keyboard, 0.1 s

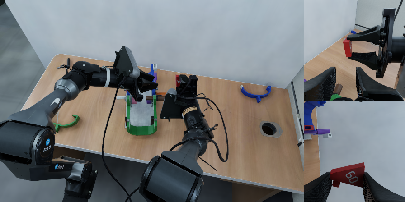R 102 607 496, -15 17 97, 16 -97 20, 44. L 5 577 475, 87 42 24, 31 -10 -95, 30. Camera 807, 1 82 57, 100 -1 0

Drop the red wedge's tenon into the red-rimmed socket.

R> a6 r1 s3 q1 x44
